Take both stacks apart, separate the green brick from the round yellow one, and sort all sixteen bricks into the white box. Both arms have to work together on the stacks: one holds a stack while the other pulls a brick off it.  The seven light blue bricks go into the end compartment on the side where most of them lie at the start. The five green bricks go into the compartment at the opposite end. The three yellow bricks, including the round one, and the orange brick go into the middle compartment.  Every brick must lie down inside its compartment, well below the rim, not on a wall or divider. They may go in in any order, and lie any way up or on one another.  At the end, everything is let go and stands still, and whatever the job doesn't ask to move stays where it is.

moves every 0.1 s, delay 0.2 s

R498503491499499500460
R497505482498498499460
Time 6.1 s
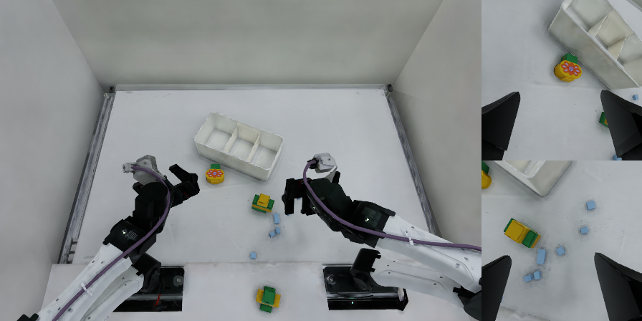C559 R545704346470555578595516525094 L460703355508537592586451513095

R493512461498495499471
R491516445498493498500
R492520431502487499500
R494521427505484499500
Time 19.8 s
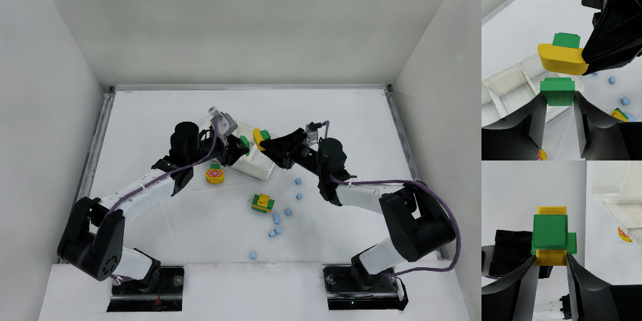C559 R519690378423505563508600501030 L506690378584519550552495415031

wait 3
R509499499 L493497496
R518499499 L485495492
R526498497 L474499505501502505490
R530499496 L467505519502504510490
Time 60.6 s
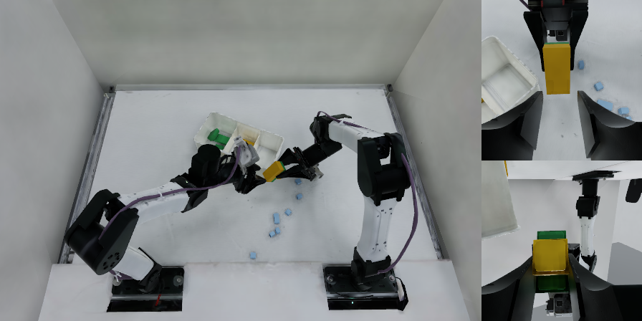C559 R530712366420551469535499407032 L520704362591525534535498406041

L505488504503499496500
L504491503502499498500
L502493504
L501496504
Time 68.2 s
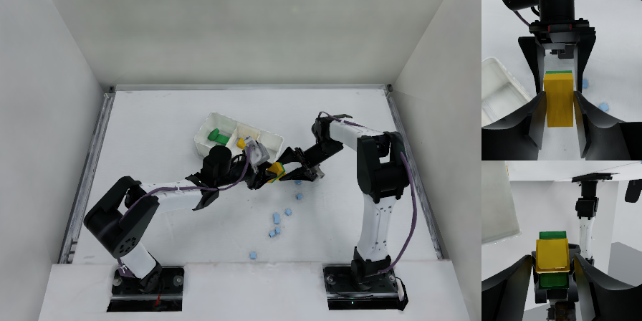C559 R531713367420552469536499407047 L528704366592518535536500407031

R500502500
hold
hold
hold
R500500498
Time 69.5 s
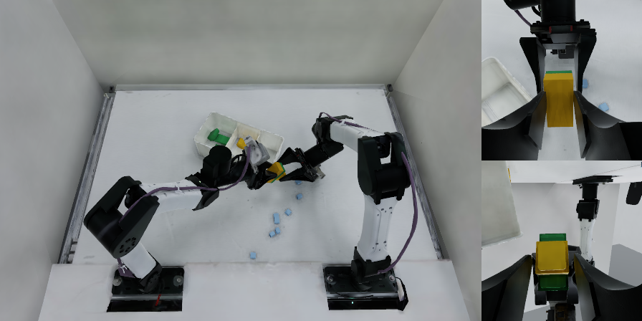C559 R531714367420552470535499406047 L528704366592518535536500407031

hold
R499501500500499500460
R499501500500500500460
R499501500500500500464
R499501500500500500470
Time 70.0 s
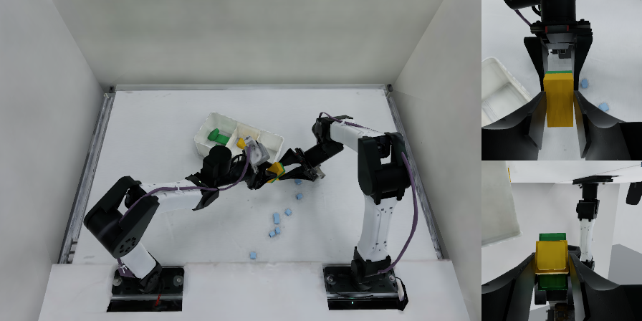C559 R531714367420552470535499406034 L528704366592518535536500407031

R499501500500500500470 L500498499502496501490
R500501500500500500470 L500498499505493502490
L499497498507490503490
L497497497509487503490
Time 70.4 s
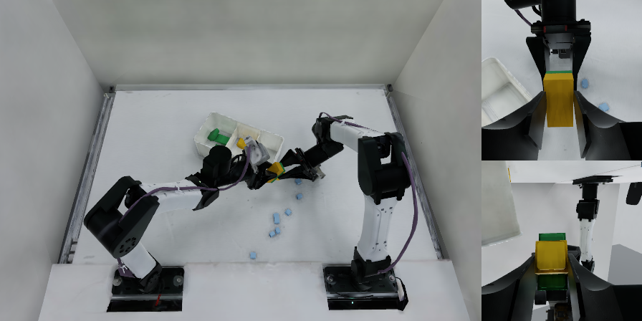C559 R532714367420553470535499406032 L528704366592518536536501407031

R498499498 L492493495509488503490
R497499498 L487490493508489502490
R497499499 L481486492506492501490
L477482489505495500490
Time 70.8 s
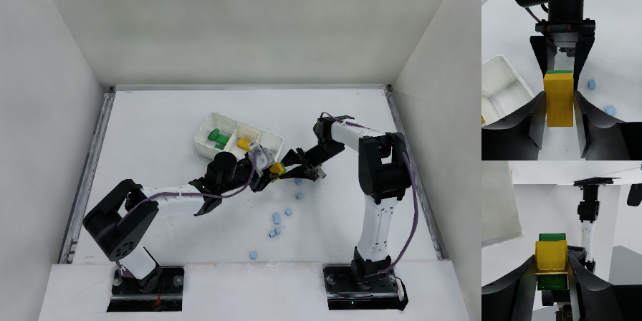C559 R532714367421553470535499406031 L529704365587519546545509411031

R502500502 L480483492504496499490
R503501502 L486488494503498499490
R503501502 L491502496
R502501502 L493512496499499503490
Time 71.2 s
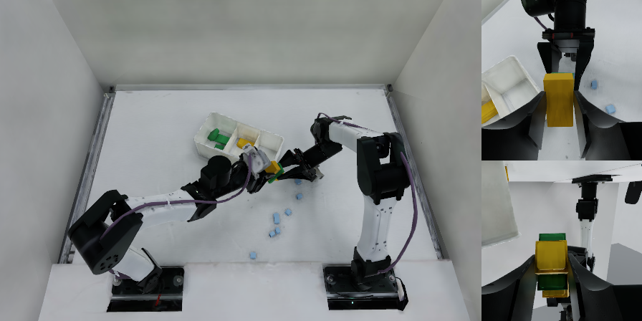C559 R531714366420552469536499407031 L525696364585514550549512414031

R502500501 L493512495499500503490
L493512495499500503490
L494509496
L496502498
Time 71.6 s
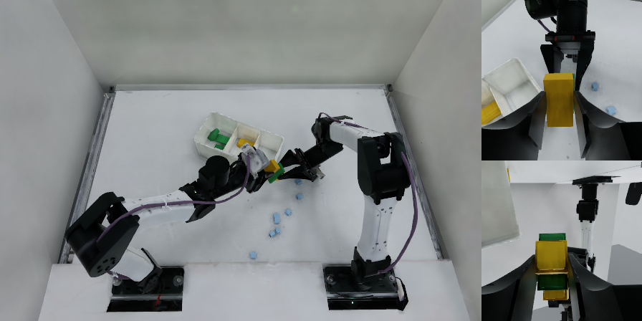C559 R531714366421553470535499406032 L524699363585516550549512414031

L498497499
L499495500
L499497500
hold
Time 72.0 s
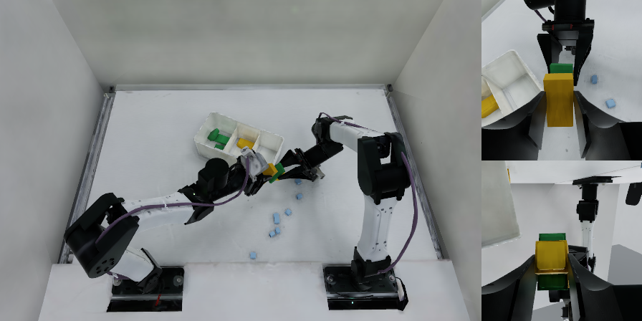C559 R531714366421553470535499406032 L523700362585517550549512413031

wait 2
L494495497
L487491493
L478474497495496503490
L472460502490493507490
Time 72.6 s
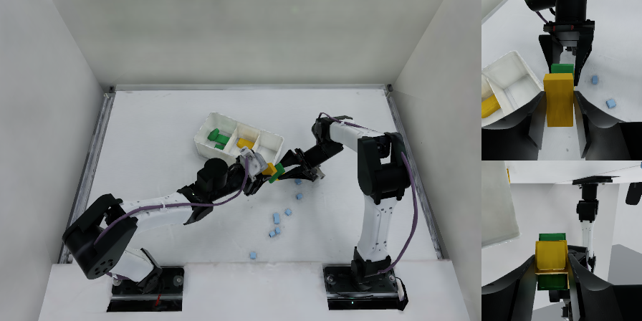C559 R531714366421553470535499406032 L522699362585517551549513414031

L474456527479487513490
L478455549471481518490
L478483567464476522490
L475521571457474526490
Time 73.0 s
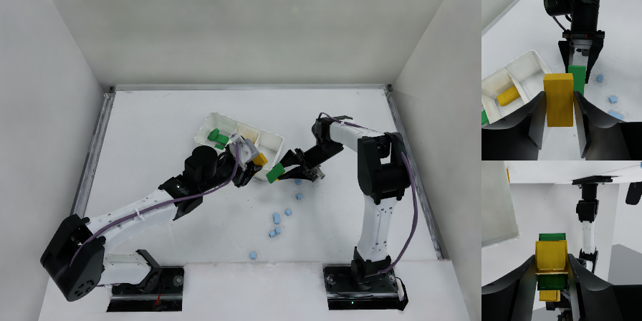C559 R531714366421553470535499406032 L515679369578523558557510419031

L472565559453473529490
L472584548453472530490
L475590529458473528490
L479588519463474525490
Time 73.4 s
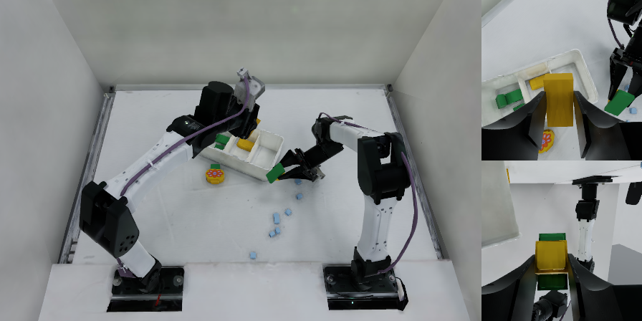C559 R531714366421553470535499406032 L510680392557553563574500433031

L482575506473479519490
L485560501482484513490
L489544497490490507490
L494533500496493503490
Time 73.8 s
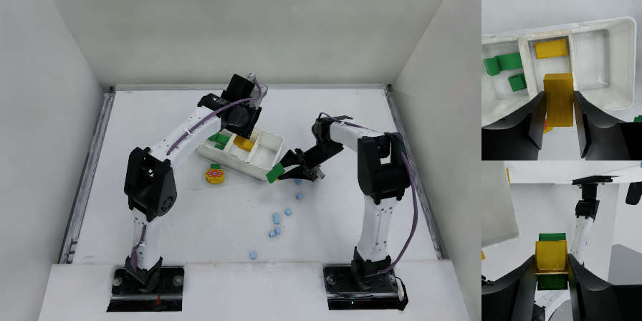C559 R531714366421553470535499406032 L506705399529583548587499450031

L497537500497496502490
L499539501498497501490
L501538504
L503538505
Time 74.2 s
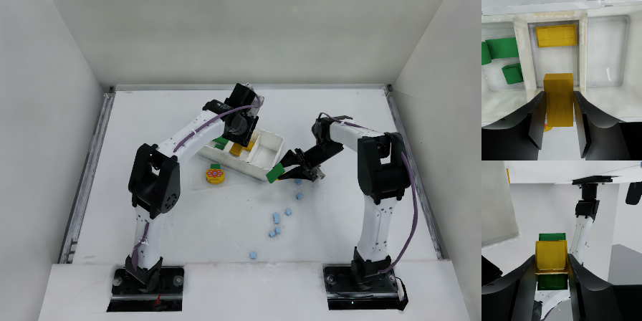C559 R531714366421553470535499406032 L503715398522587545589501454031

L503537505
L503536505
L503528504
L502520504
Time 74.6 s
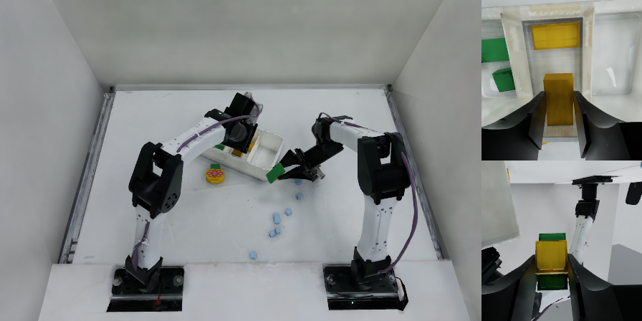C559 R531714366421553470535499406032 L503725398522587545589501455031

L502513503
L501511502
L500512501498497501490
L500512500498497501490
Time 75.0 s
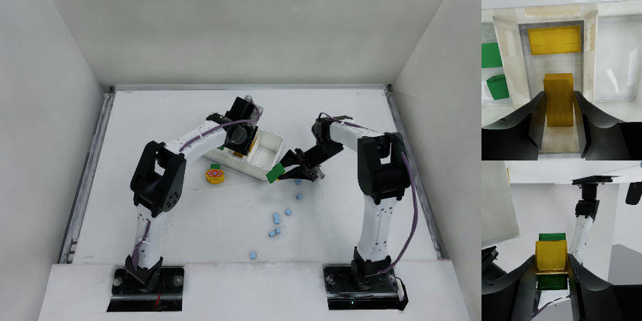C559 R531714366421553470535499406032 L504726399523586546589501455031

L499512499498498501490
L500508499
L500503500
hold
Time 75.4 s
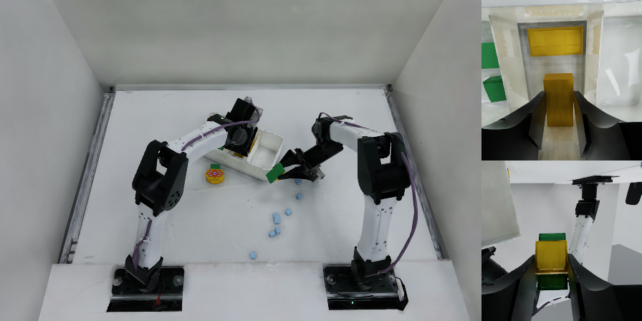C559 R531714366421553470535499406032 L503729399521587545590501456031

hold
R493495500500500499490 L501500500500500500514
R486490501501499498490 L501500500500500500510
R472480501501499496490 L500490500500500500509
R460471500502499494490 L500481500
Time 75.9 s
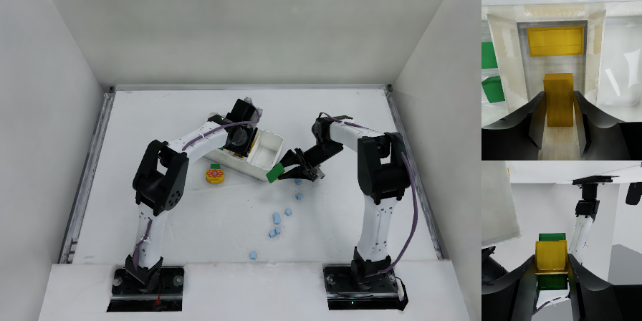C559 R531713367421553470535499406032 L503730399521587545590501457040

R459470498502500494490 L501457500
R465473500502501495490 L501433501
R481485503501503496490 L502417495503506494500
R491496505500503496490 L499415483505511490500
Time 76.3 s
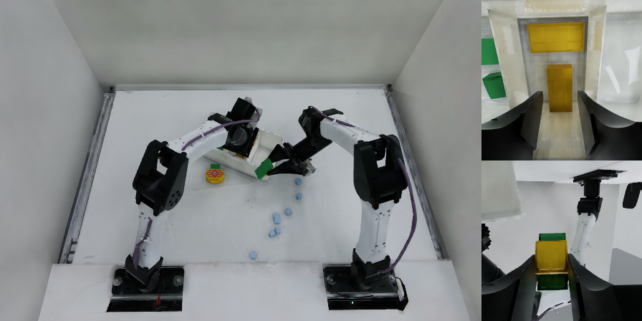C559 R521706366423556469538500407032 L503727398520587544590501457041

R496502503500502497490 L494437462508522484500
R497501501 L495448452513531477500
R496501501 L497462446519538474500
R496500501 L507463453526541471500
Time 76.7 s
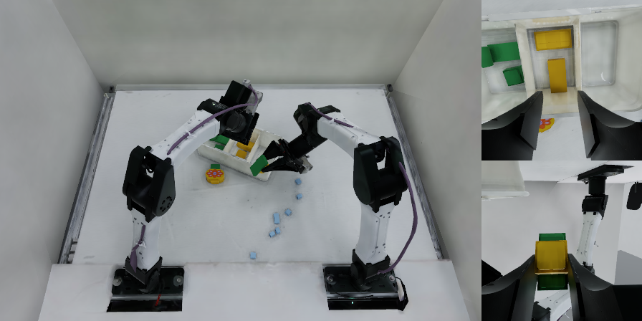C559 R518704367424557470535498406032 L502709395531583546587495450041

R496500500 L515460454533543470500
R497499500 L517455449537544470500
L521456445534539473500
L525458445530533476500
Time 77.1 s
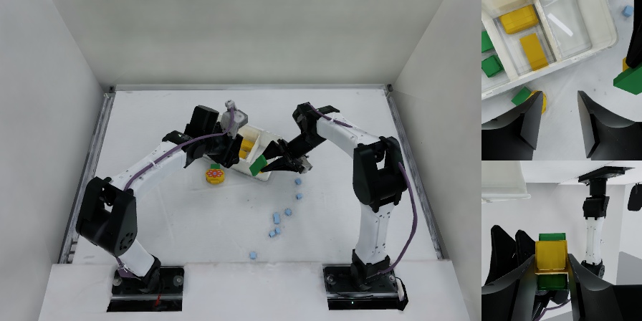C559 R518704367424558470535498406032 L498707377561566542565487426041

L530470465522524483500
L532486483515517489500
L526491495510511493500
L517495498506507495500
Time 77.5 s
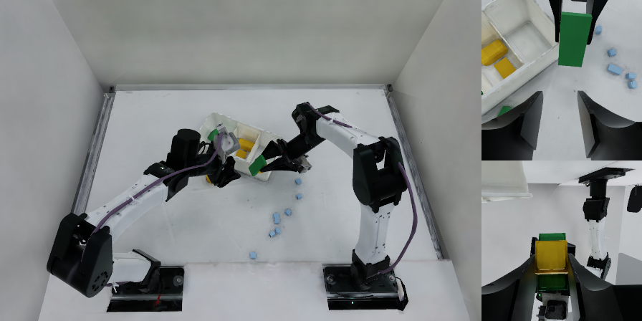C559 R517704367425559471535499406032 L502701364582544537543495410041

L509494496504506497500
L507491495504505497500
L507493494503505498500
L507493494503505498500
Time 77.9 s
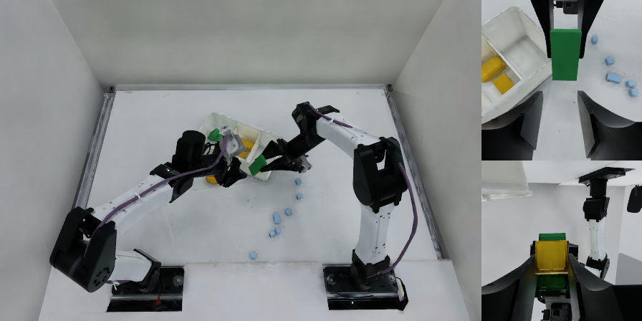C559 R517704367424559471535499406032 L506701365584540536540498408041

L506494494502505498500
L504495495502504498500
L501497497
L500498499
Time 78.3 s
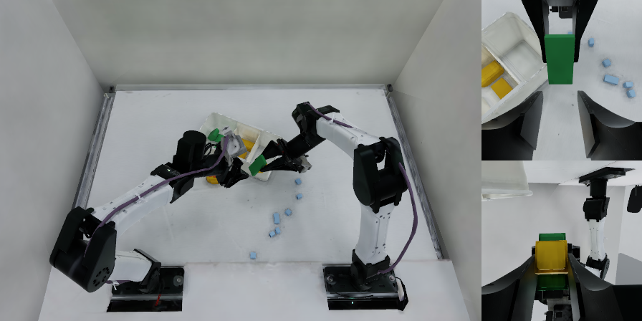C559 R517704367424559471535499406032 L507700364586538534537499407041

hold
hold
hold
hold
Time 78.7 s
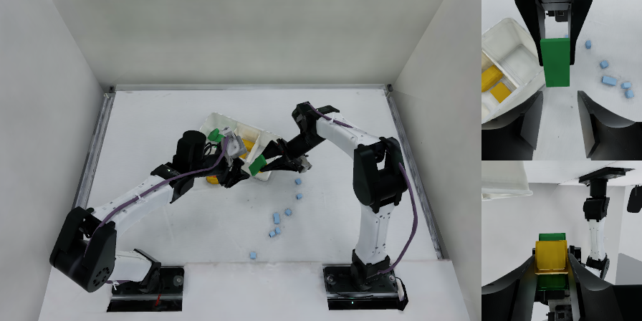C559 R517704367424559471535499406032 L508699364587537532535500406041

hold
hold
hold
hold
L504504504501499499514
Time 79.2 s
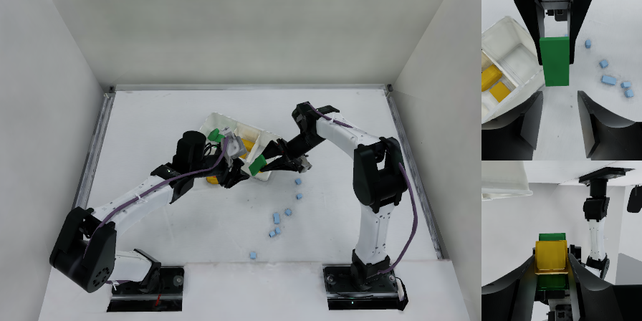C559 R517704367424559471535499406032 L508699363587537532535499406041

L509509507502499497514
L516515510501498497511
L521520512
L518517510
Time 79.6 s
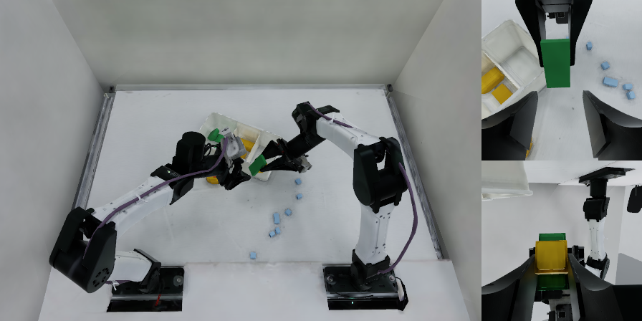C559 R517704367424559471535499406032 L508699364588534533535501406053

L510509509
L504503507500497499500
L503502506
L502504504
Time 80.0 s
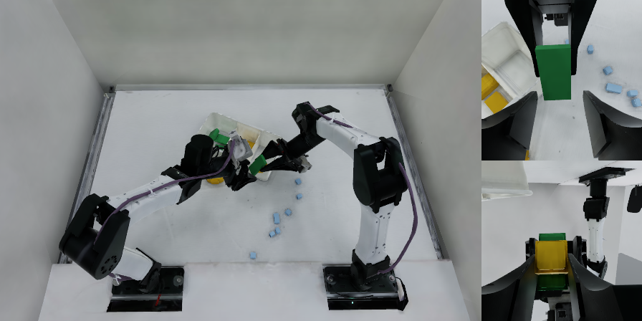C559 R517704367424559471535499406032 L513703366588533533534501406054

L501506504498497500500
L501506503
L501506502
L501504500
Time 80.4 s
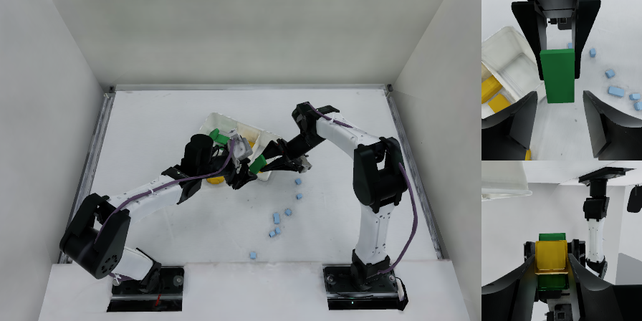C559 R517704367424559471535499406032 L513703367588532534536501407054

hold
hold
hold
L500500499500501500460
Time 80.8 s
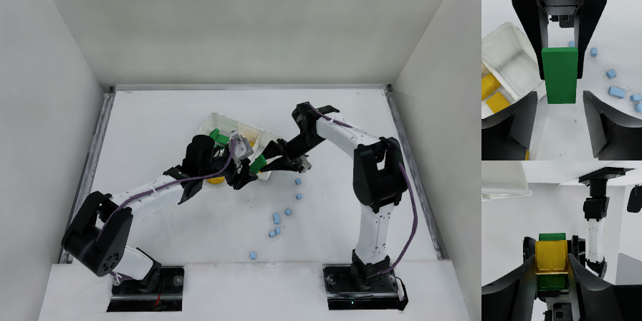C559 R517704367424559471535499406032 L513704367588533535537500407054

L500500498500501500460
L500500498500501500460
L499500500501500500470
L499500500501500500470
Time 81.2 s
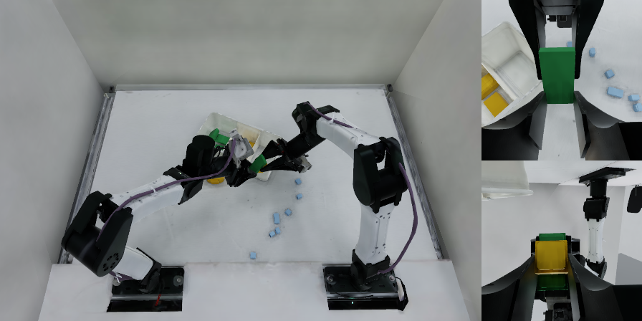C559 R517704367424559471535499406032 L513704366588533534536499407030

L499500500501500500470
hold
hold
R500501500500500500517
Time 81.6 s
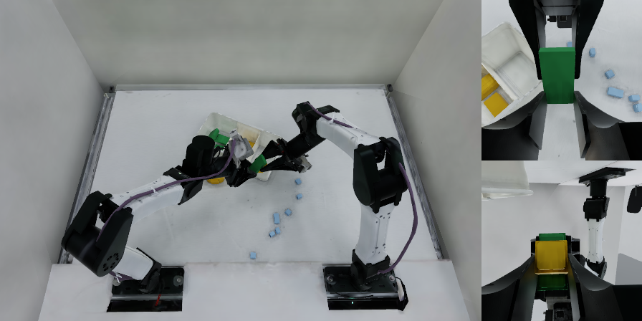C559 R517704367424559471535499406032 L513704366588533534536500407031

R500500500500500500517
R500501500500500500516
hold
L500498501
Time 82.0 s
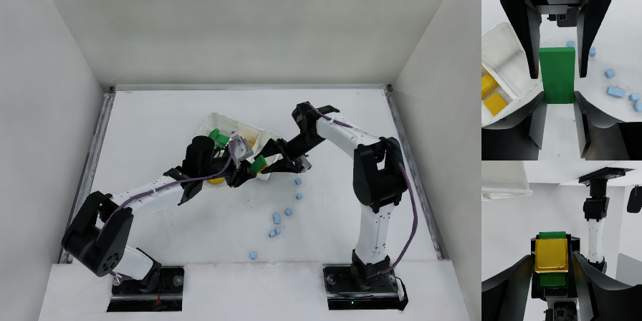C559 R517704367425559471535499406046 L513705366588533534536500407031

L500498501
L500498501
R504504502 L500498501
R509507503 L500498500
R509507503 L500498500
R507507502 L500498500
R505507501 L500498500
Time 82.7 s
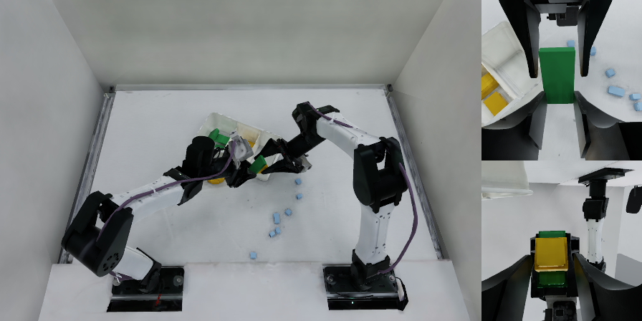C559 R518704367424559471536500407047 L513705366588533534536500407031

R503507500 L500498500
R502507499 L500498500
R502507500 L500498500
R502507500 L500498500
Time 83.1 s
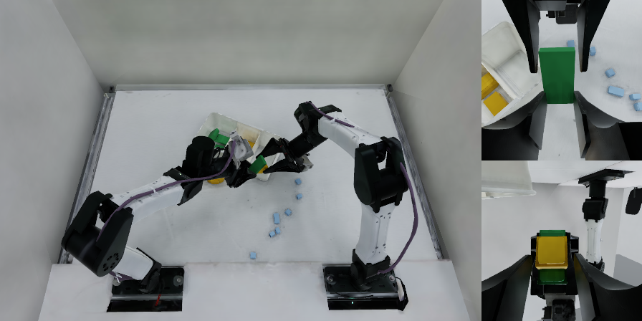C559 R519704368424559472536501407047 L513705366588533534536500407031

R501506500 L500498500
R501504499
R500502499
hold
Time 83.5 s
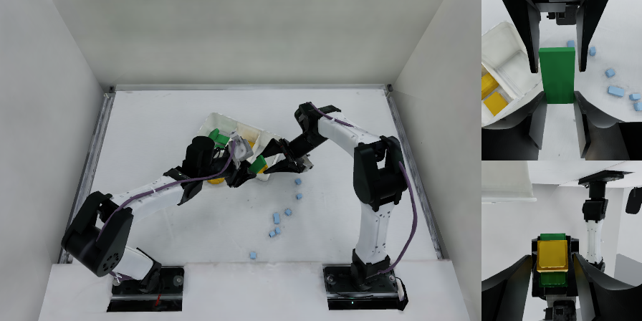C559 R519705368424559471536500407047 L513705366588533534536500407031

hold
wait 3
R500502499500500500460
R500503499500500500460
R500503499500500500464
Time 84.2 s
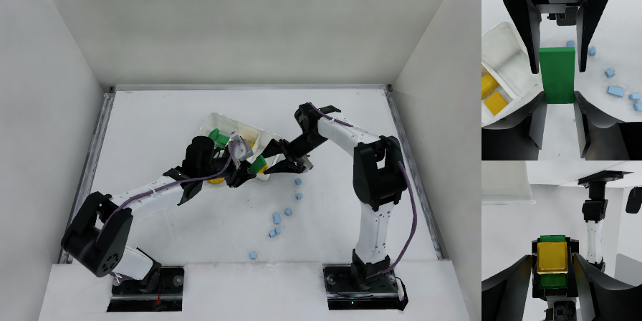C559 R519705368424559471536499407042 L513705366588533534536500407031

R500502500501500500470
R500501500501500500470 L500498501502496501490
R500501501501500500470 L500497501504493502490
L498497501507489502490
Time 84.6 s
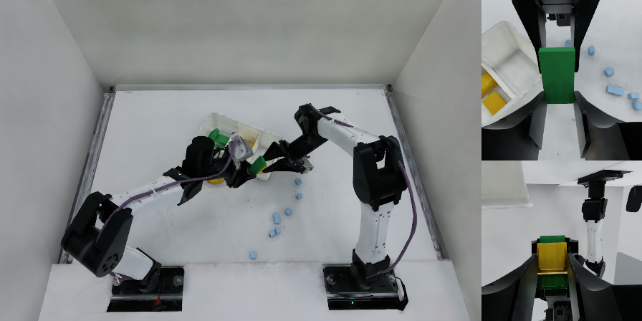C559 R519706368424558470536499407031 L513705366588533534536500407031

L497497501509486502490
L493495499509487501490
L490493499507488501490
R500501501 L485489496505492500490
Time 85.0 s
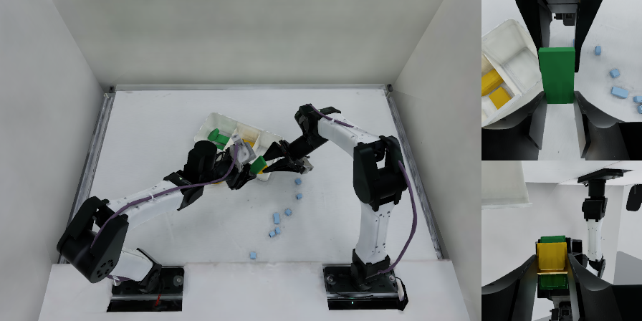C559 R519705367424557470536499407031 L513704365583534544544507411031

L481486494503494500490
L485497493500497501490
L489509495497498503490
L493519497495499504490
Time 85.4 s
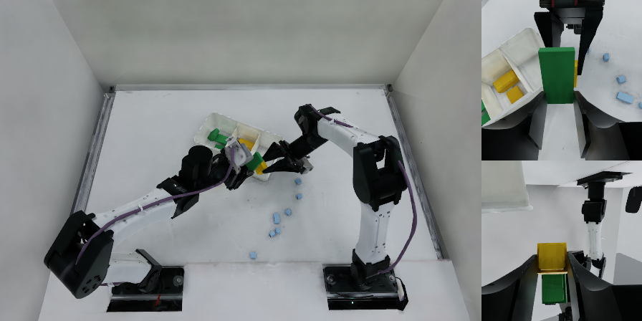C559 R519706367424559471536499407031 L510697364581528551549512414031

L494522498495499504490
L495520499495499504490
L496519499496499503490
L497516499497499503490
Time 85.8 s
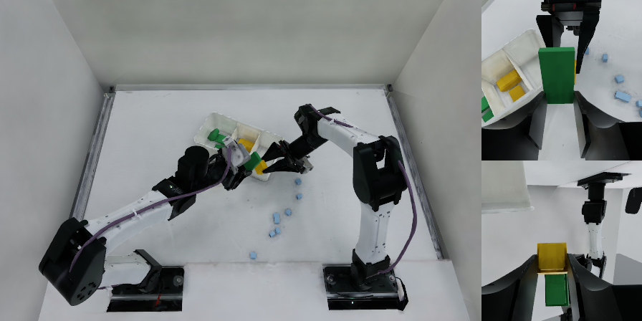C559 R519706368425559471536500407031 L509696363581528551550512414031

L498512500498499502490
L499506501
hold
hold
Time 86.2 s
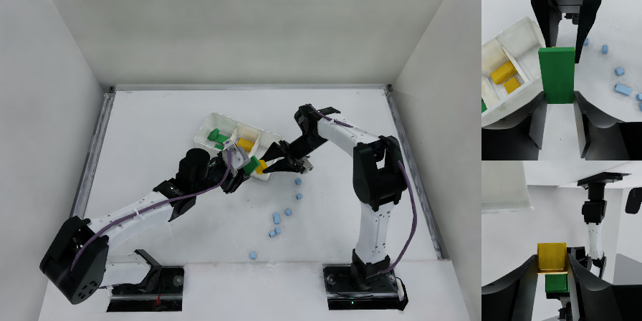C559 R519706368425559471536500407031 L508700363580532551550511414031

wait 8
L494493496
L487488492
L475487504494494504490
L466488515488489509490
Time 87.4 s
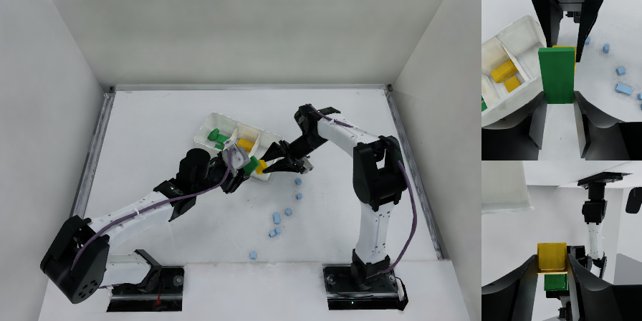C559 R519706368425559471536499407031 L507700363579532551551511415031

L467502539478481516490
L471510558473476521490
L472523567469472526490
L468534566466469529490
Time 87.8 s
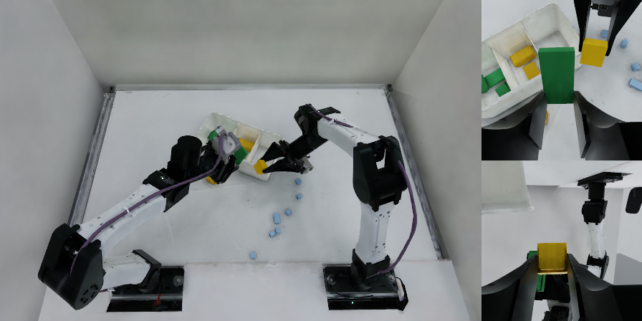C559 R519706368425559471536499407031 L499696371570542558561508421031

L463533562467468531490
L461527560468468532490
L461527550472472530490
L461528539474475529490
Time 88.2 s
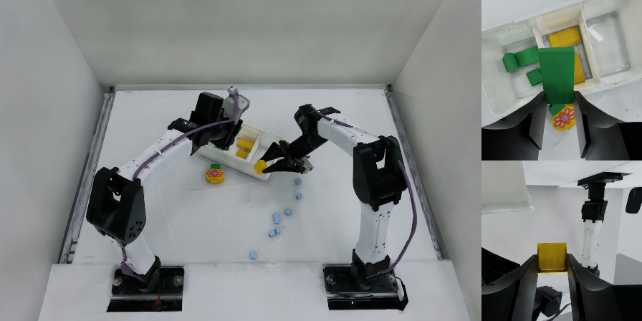C559 R519706368425559471536499407031 L493704401534575556581508441031

L466533511479483522490
L473532495484489515490
L478531481489494509490
L486526486494496505490
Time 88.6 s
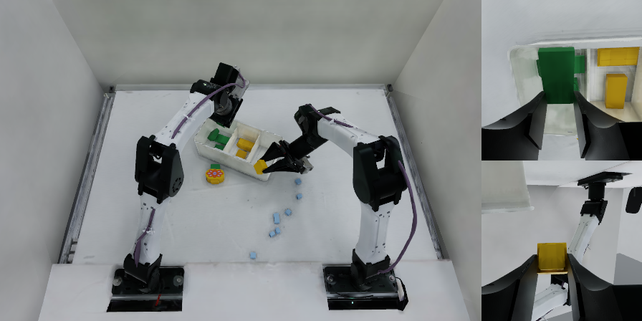C559 R519706368424559471536499407031 L486715415507589545588516455031

L490526491497497502490
L493518498
L496506503502497499490
L498496503503498499490
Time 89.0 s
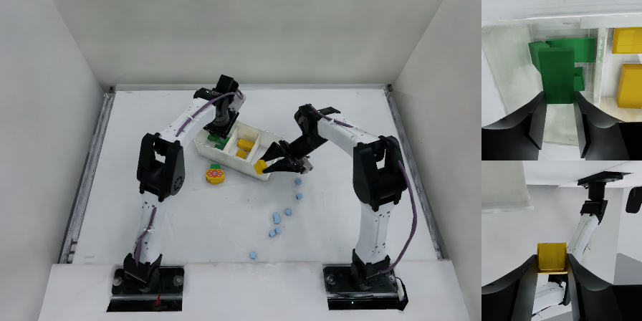C559 R519706368424559471536499407031 L483725411502592538587517455031

L499490503503498499490
L499491500
L499491498
L498492497
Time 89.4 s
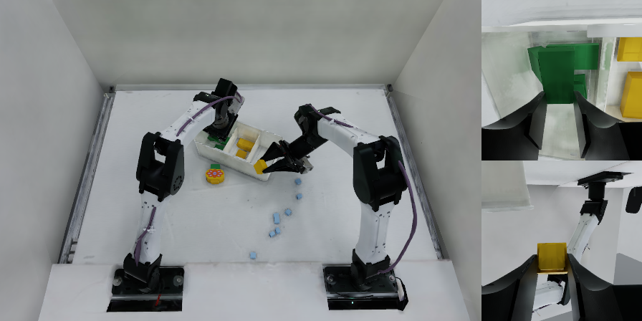C559 R519706368424559471536500407031 L483727412502592540588517456031

L498492497
L498492497
L498492497
L499492497
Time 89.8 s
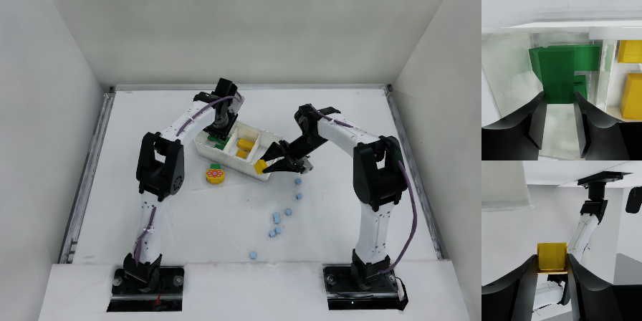C559 R519706368424559471536500407031 L482727412502591540588517457031

L499493498
L500495499
L500498499
hold
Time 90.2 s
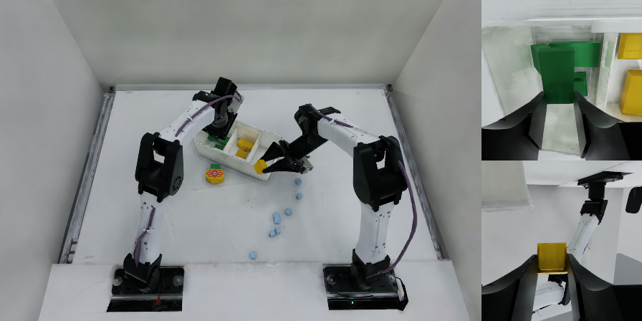C559 R519706368424559471536500407031 L482725411502591541589517457031

L500502500
L500502500
L501502500
L501502500
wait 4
R499501502504498497490 L500502500499500500514
R498501504507496494490 L500502500499500500510
R496501510516492488490 L501492500500500500510
